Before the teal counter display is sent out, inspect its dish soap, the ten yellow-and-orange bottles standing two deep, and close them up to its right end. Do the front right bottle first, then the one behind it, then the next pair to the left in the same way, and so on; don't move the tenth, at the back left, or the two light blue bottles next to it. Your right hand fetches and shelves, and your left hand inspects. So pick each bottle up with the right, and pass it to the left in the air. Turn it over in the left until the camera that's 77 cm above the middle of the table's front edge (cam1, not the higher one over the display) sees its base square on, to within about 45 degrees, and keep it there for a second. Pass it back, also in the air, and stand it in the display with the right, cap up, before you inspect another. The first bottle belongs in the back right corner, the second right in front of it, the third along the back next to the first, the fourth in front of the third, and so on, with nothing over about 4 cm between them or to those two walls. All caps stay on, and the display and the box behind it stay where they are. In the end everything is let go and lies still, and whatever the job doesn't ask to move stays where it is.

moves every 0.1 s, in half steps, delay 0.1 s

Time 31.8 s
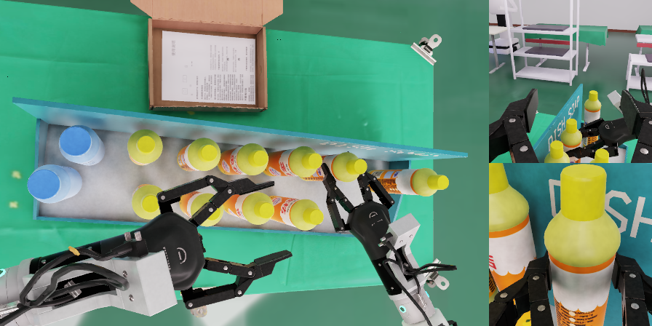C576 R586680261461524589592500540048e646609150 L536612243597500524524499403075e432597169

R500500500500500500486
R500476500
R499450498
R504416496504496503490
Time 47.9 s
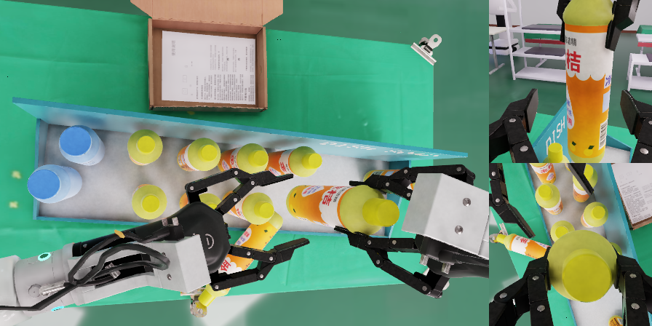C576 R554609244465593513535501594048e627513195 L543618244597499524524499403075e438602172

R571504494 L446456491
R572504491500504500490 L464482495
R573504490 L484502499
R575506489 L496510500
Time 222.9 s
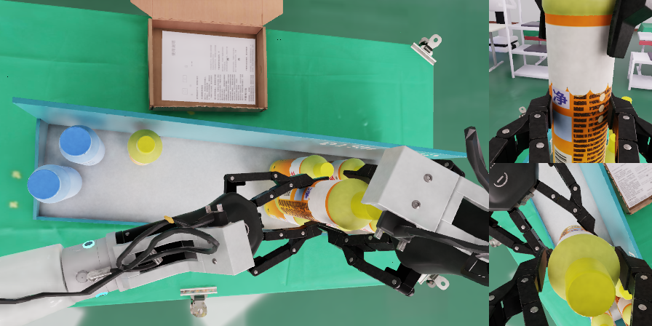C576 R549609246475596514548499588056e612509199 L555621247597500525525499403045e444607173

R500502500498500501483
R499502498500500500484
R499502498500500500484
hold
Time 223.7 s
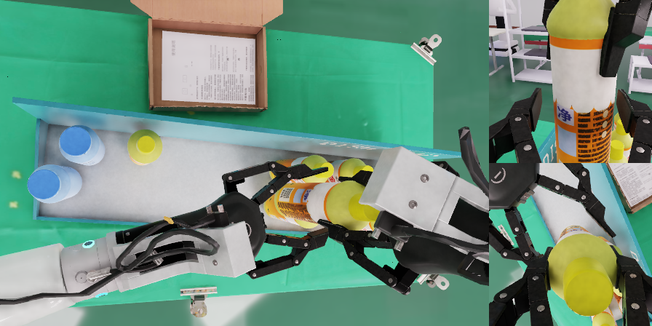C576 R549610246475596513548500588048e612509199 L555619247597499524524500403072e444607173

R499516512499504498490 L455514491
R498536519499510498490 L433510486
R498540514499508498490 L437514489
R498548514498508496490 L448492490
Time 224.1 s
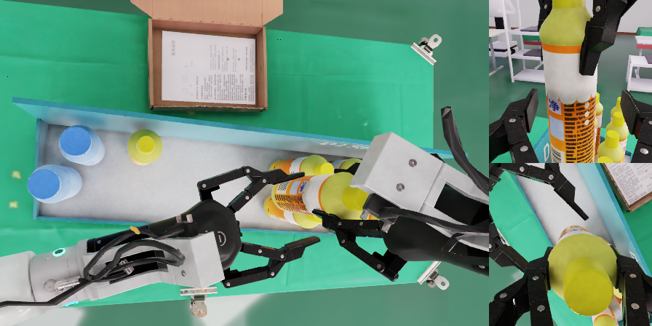C576 R549614248477596514552500585048e611511201 L546619245597498524524500403075e441605172

R497562521498514496490 L452470488
R497572521498514496490e487546531 L446460491
R497546513499506498490e495536522 L462482496
R500548509497506499490 L482502500
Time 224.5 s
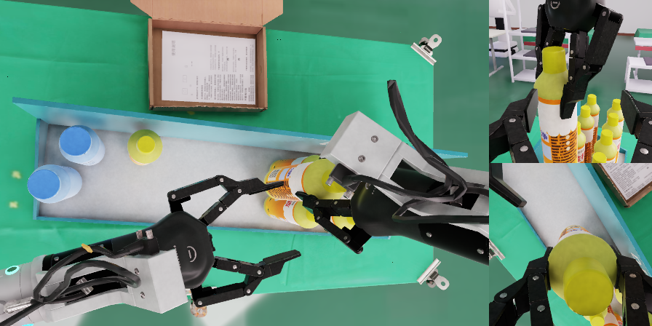C576 R549625253480597515559500580048e609517205 L538611243597498524524499403075e436601169

R501560515499512498490 L496512500
R506572517499514498490 L497512499
R502550508499508498490 L496512500
R504550509500508500490e504538516 L496514500
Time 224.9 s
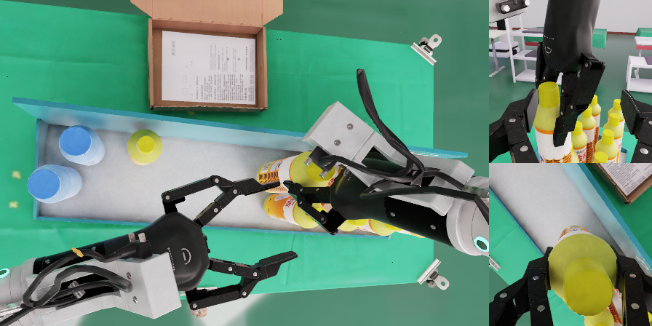C576 R549636255482597516566500575048e608523208 L537611243597499524524500403075e434600169

R506562513500510500490e509548518 L498512501
R512576510498512501490 L500508500
R506554504498508501490 L498504501
R503552501500508500490 Le494490501
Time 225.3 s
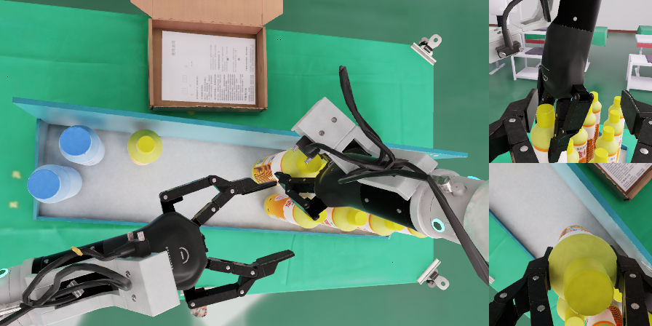C576 R551648258483597517571500570048e609531211 L536612243597500524524500403075e434600169

R503564505503512501490 Le494490501
R503576501503510501490e506552513 L497496504
R501552497e507544510
R501550497502504504490
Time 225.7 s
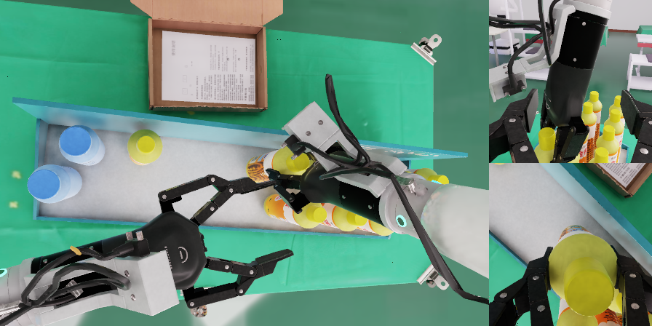C576 R552660259484597520576499564048e609537213 L536612243597500525525500403075e434599169

R501554502504508504490
R504554496504506503490
R504544494
R499522498501500502490e513532500
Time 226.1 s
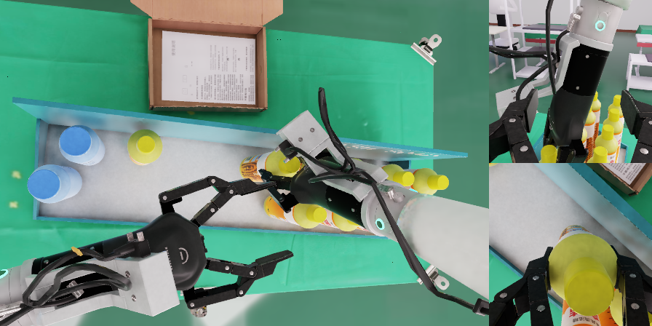C576 R552670259483596523579500561048e611544214 L536613243597500524524499403075e434599169

R500518500e513532500
R500522500
R504524498
R498518501
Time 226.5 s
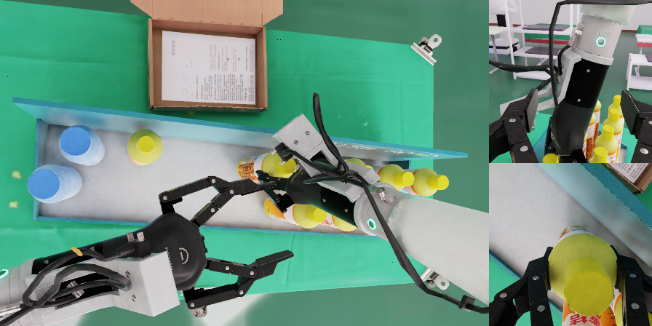C576 R552674258482596523579500561048e612549214 L536612243597500524524499403075e433599169

R498516501
R498516501
R498516501e504526500
R498514501e506528499
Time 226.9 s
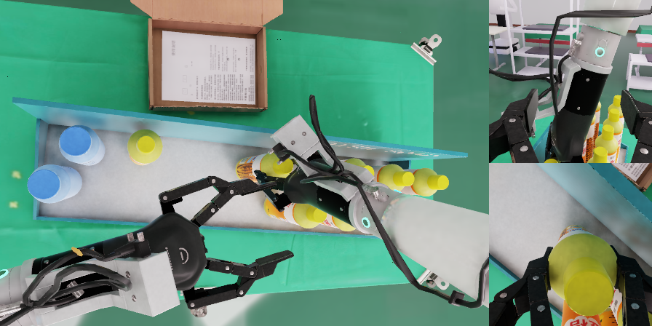C576 R552677259482596523580500561048e612551214 L536612243597500524524499403075e433599169

R499508498
R502504499 Le495492503
Le495492503
L497496504
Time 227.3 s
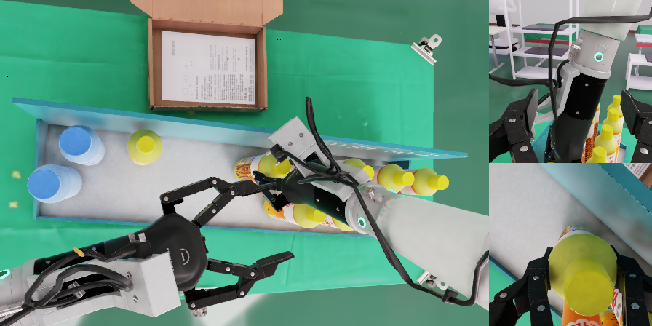C576 R552679258482596523579500561048e613554214 L537613242597500524524499403075e433598169

hold
R497498504
hold
hold
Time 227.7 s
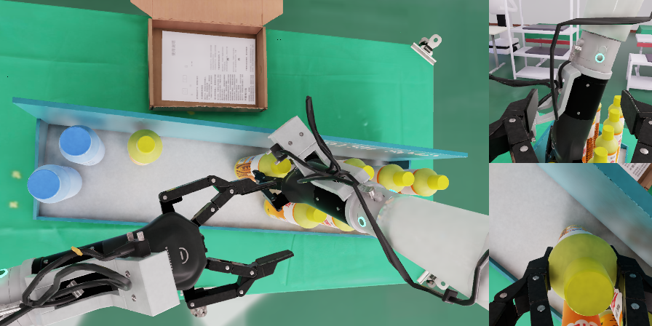C576 R552679259482596523580500561048e613555214 L536612243597500524524499403075e433598169

hold
hold
R500498500500500500518
R500498500500500500518
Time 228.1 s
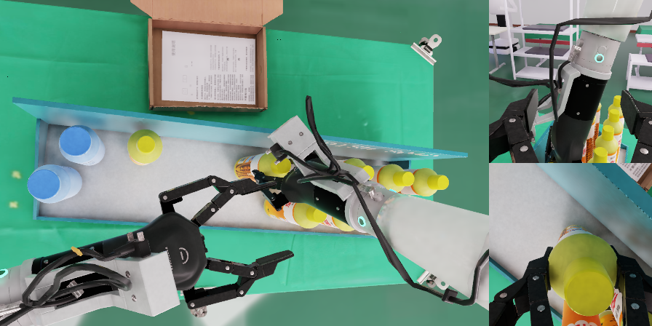C576 R552679259482596523579500561049e613554214 L536612243597500524524499403075e433598169

R500494500500500500514
R503494496
R507480492
R510470488
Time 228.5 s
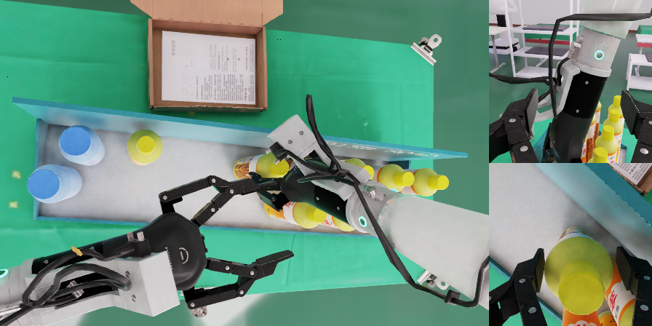C576 R552677259482595523579500561064e613553214 L536612243597500524524499403075e433598169

R516444488e525476492
R521424483495500498500e526466489
R516452492
R510486502
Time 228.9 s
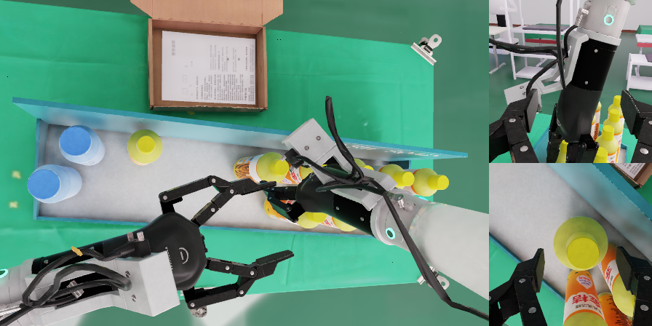C576 R553666256482596521579501562065e616548213 L536612243597500524524499403075e433598169

R507502496
R506502495
R507502496
R505502497
R504502498
hold
